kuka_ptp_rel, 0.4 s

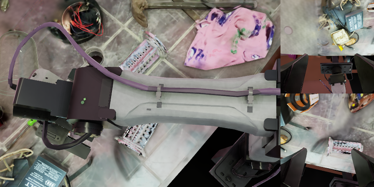R joints 38 103 88 -58 6 19, 295 -7 138, 29 10 -95, 32 -95 -1, 87. L joints 10 85 109 -88 5 10, 272 269 310, 44 -1 -90, -2 -100 0, 87. Camera 149 0 764, 18 -19 -96, -71 -70 0

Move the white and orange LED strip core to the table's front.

R: PTP_REL {A1 -0.38, A2 0.78, A3 0.11, A4 4.06, A5 -3.10, A6 -6.36}
R: GRIP(69.8)
